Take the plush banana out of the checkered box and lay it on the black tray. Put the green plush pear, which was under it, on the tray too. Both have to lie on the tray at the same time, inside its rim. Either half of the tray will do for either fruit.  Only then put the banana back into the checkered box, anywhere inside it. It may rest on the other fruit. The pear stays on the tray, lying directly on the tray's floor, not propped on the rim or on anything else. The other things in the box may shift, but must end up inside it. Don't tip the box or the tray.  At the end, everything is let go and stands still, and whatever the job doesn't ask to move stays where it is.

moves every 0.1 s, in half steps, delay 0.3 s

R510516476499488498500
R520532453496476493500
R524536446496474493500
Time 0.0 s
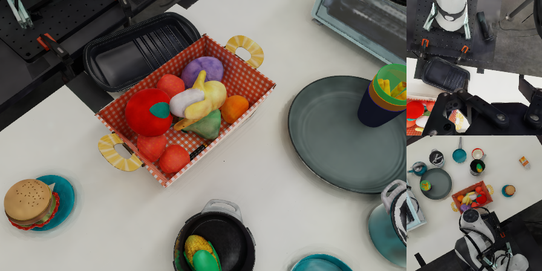C563 R475542395489591539553472580088e385467434

R529544433494468492500
R534548424492460490500
R531536436492468492500
R532536432492464492500
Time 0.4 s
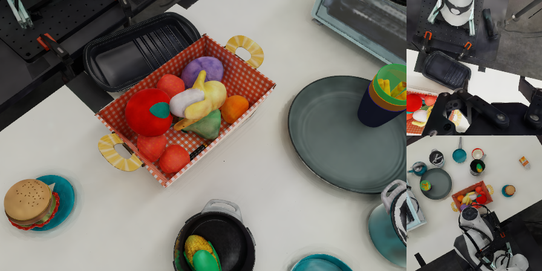C563 R477546390488592537543471586088e388466431

R535536426490458489500
R537540419489452487500
R539544417489450487500
R539546417491448487500
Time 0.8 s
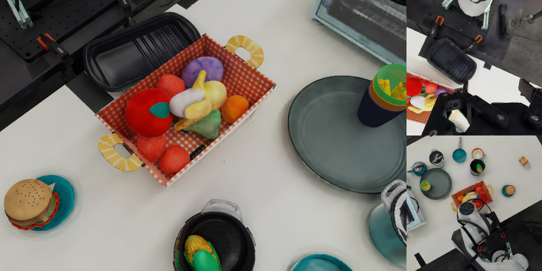C563 R481553382486594531525473593088e394464426

R539546417491446487500
R539546417489446487500
R539546419489448487500
R538546421489448487500
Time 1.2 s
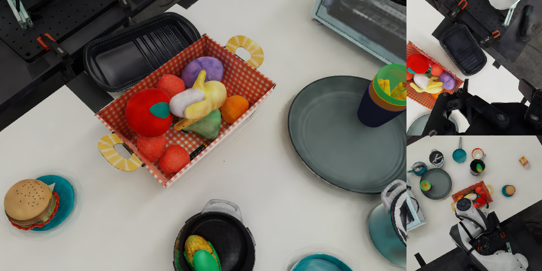C563 R485560371486596524499476597088e400463422

R537546421489448487500
R537546419489446485500
R537548419489446485500
R537550419489446487500
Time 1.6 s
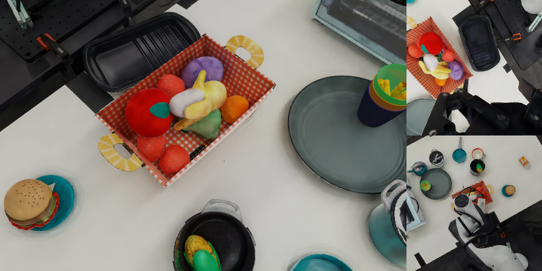C563 R490568361488598516473481594088e406463417

R539554419489446487500
R539558417487448486500
R540560415487448486500
R531542436490462491500
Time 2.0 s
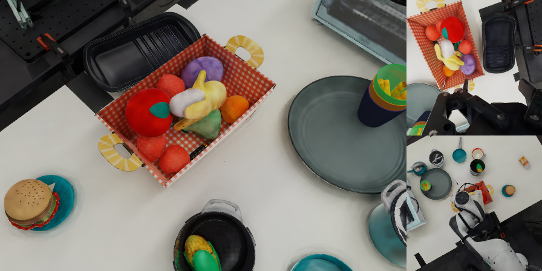C563 R494576351492599510448487585088e412463413

R528544437492464492500
R530544437492466492500
R532544438492466490500
R526532453494476492500
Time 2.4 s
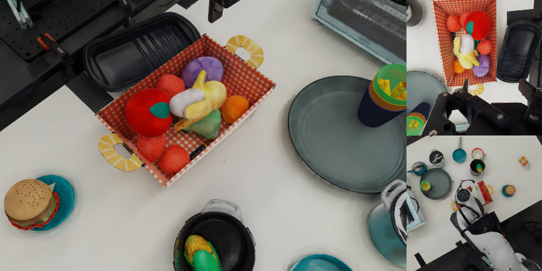C563 R498585343495600505431494572088e419464408

R524530463495484495500
R522528469497490495500
R522526470498494493500
R519526472500496494500
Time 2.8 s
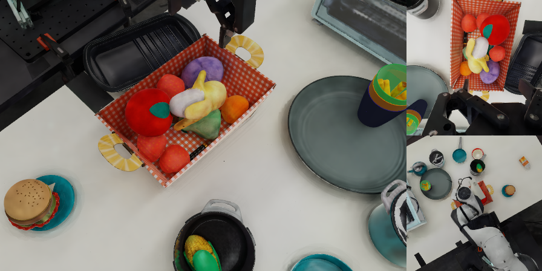C563 R500591337497600501422497562088e424466405

R519522474500496494500
R518518476500498494500
R518516478500498494500
R518516478500498494500
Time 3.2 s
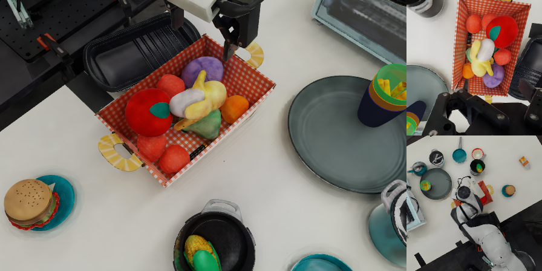C563 R501595335497600500420498560088e428467403

R516516477500498494500
R516510479500498494500
R513506481
R513500483
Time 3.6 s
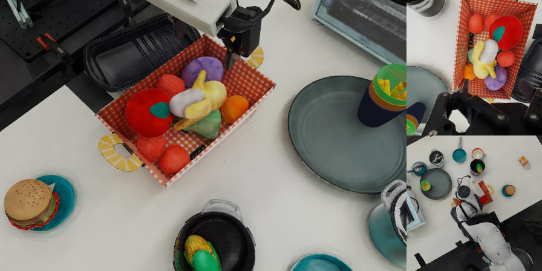C563 R502598334498600500419498559088e430468402

R512498484
R512496484
R512496484
R510498486
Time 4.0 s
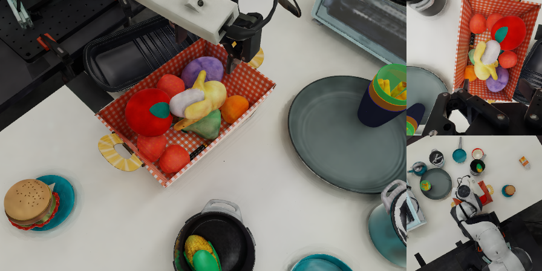C563 R502599333498600500419498559088e431468401

R506500491
R503502497
hold
hold
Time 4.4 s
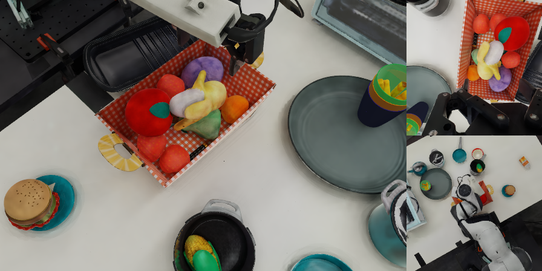C563 R503598331500600500419500559088e431468401

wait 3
R493528504500500500491
R484556504500502500491
R480564505500502500494
R480580505
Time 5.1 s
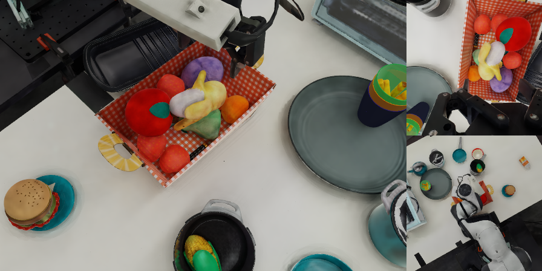C563 R504599331500600500419500559085e432469400

R484584506
R490580506
R493560504
R495550505
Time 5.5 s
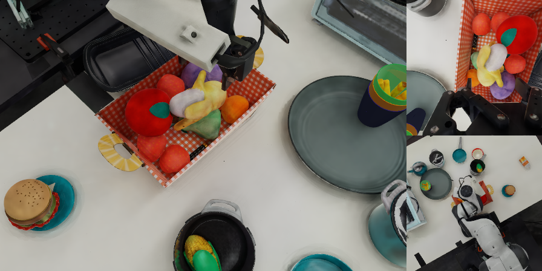C563 R502609331501600500420501560079e436471398

R497542503
R497538503
R497534503
R497528503
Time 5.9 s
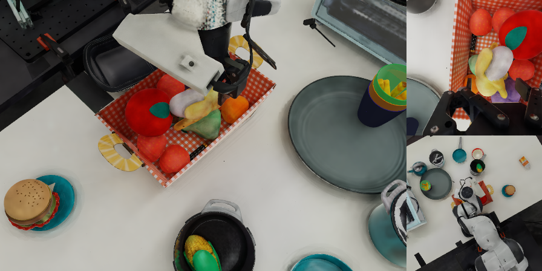C563 R501618331500600500420500560079e441474395

R497524503
R498520501
R498520501
R500518502
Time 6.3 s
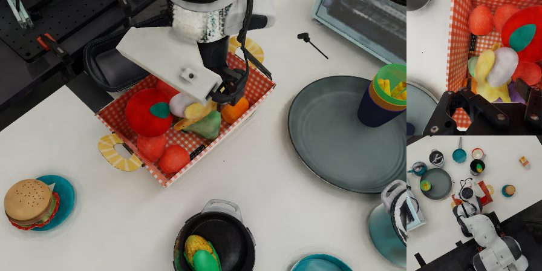C563 R501623332500600500420500560079e444476393

R500516502
R500512502
R500508502500500500460
R500504502500500500460
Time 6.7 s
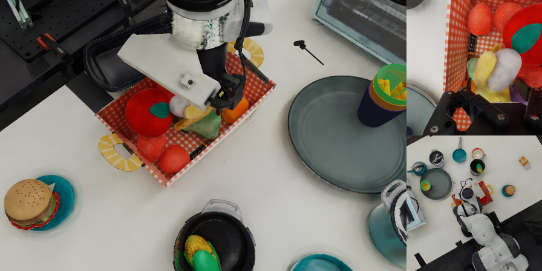C563 R501626332500600500420500560079e445477392

R500502502500500500460
R502500500500500500460
R502500500500500500460
R500502502500500500460
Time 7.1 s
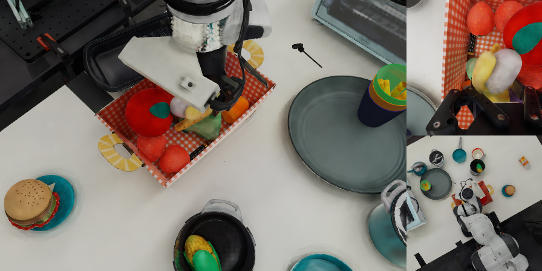C563 R501626332500600500420500560063e446478392

R500502502500500500460
hold
hold
hold
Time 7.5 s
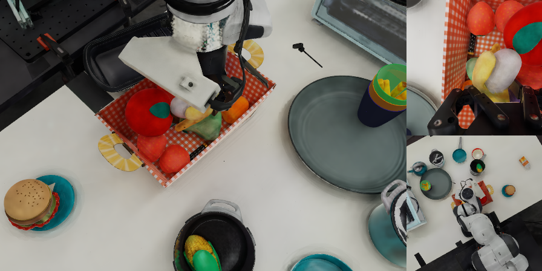C563 R501626332500600500420500560061e445477392

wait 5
R500470500
R500440500
R495396505
R486358513
R461362533504506507490
R439384555508512510490
R420412571510514511490
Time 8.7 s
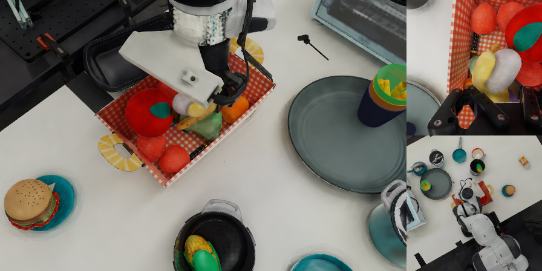C563 R503619331502600499419502559062e441475394

R411446583509516513490
R406468588509518513490
R405478590509518515490
R425482570507514512490
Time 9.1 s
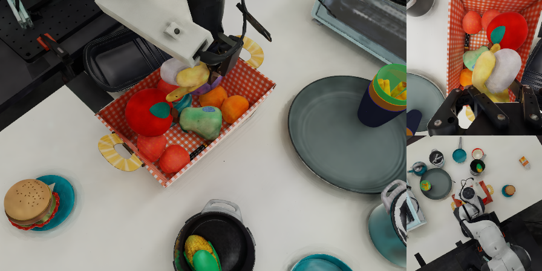C563 R496606337500600503423498563062e430468401

R425482568507514512490
R423482569507516512490
R414482577509518513490
R429482562508514510490
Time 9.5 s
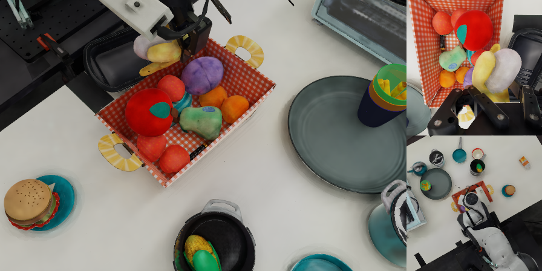C563 R487605347496600508428492569062e422465406

R427488562508514510490
R424496565507516512490
R416504572509518513490
R430500557505514512490
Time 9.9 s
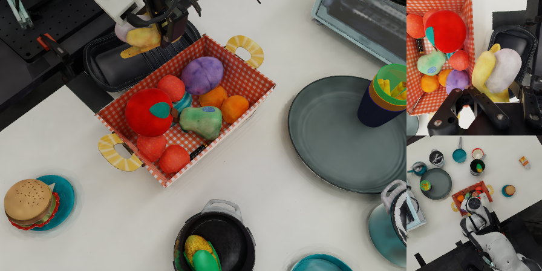C563 R479606355493599513433486573062e417464409

R434514549506514510490
R439528546506514510490
R439540545506514510490
R452538535504514507490
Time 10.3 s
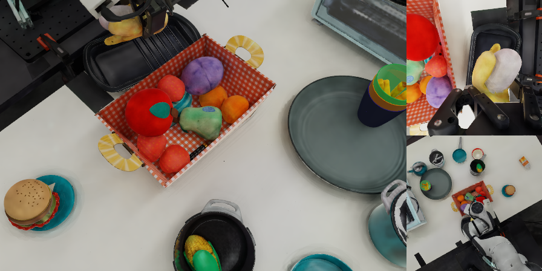C563 R470609364490598517439480577062e413463411

R467540523503512505490
R480540514501508504490
R487540509501508502490
R490538506501506502490
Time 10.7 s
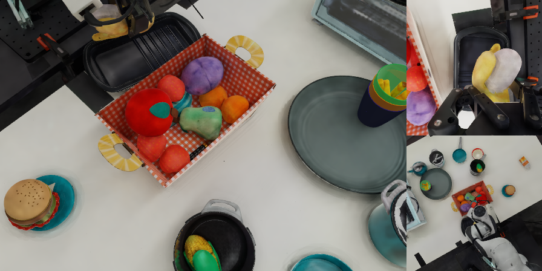C563 R463614369487597520444476579062e413463411

R492532506501506502490
R494526507
R496522507
R498522508
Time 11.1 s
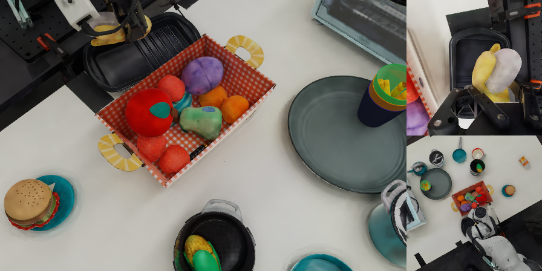C563 R462620370486597521446475580062e417464408

R498522508
R498516508
R498510508
R500506508
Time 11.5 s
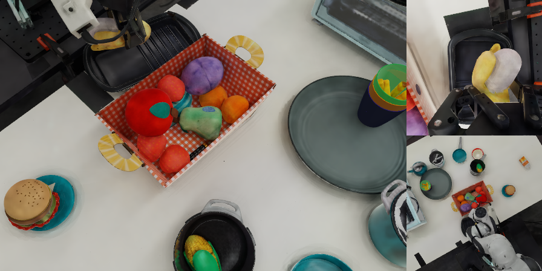C563 R461623370486597521447475581062e420465406

R502502507
R502500507
R500500506
hold
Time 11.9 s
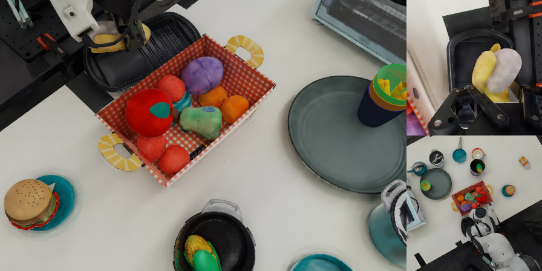C563 R461624370486597521447474581061e422465405

hold
hold
hold
hold
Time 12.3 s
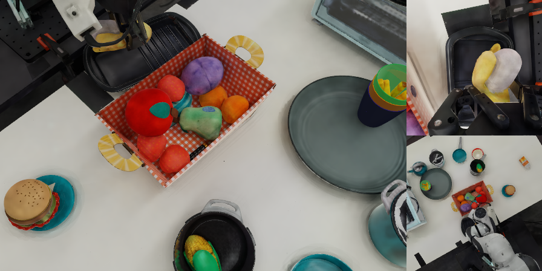C563 R461624371486597522447474581061e422465405

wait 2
R500518502
R500534502
R498544501
R496548501
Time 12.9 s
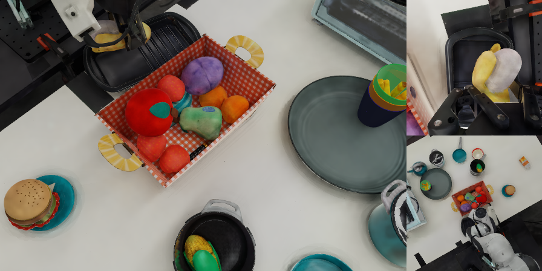C563 R461624371486597521447474581061e423466405

R498546500
R500540498
R505534497
R507526498
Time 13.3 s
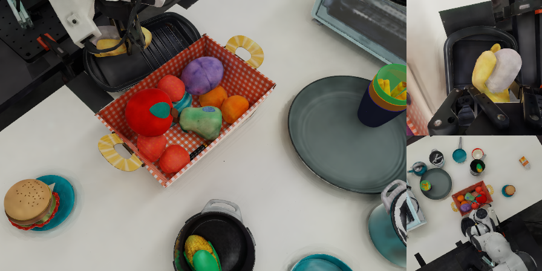C563 R460630372487597521447475581061e427467403

R509522496
R509522496
R509522496
R509520496
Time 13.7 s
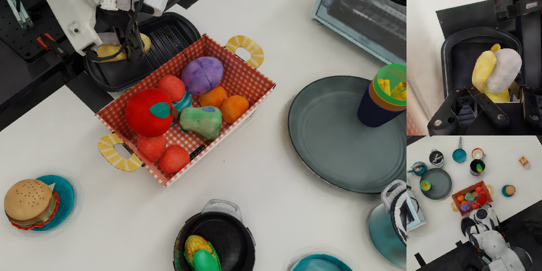C563 R460633372487597521447475581061e431469401

R509518496
R509514496501500502517
R509510496502500500517
R509508496502500500517
